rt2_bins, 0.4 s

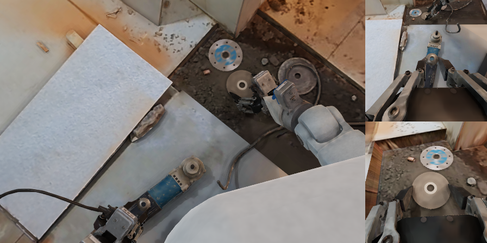R 432 -190 -24, 65 30 -70, 43 -90 1, 76. L 180 124 157, 43 -56 -71, -79 -61 0, 27. Camera 98 57 1190, 22 -6 -97, -25 -97 0

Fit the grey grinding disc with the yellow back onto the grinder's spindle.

0 129 128 131 129 129 126 168 128 128 128 128 128 128 255
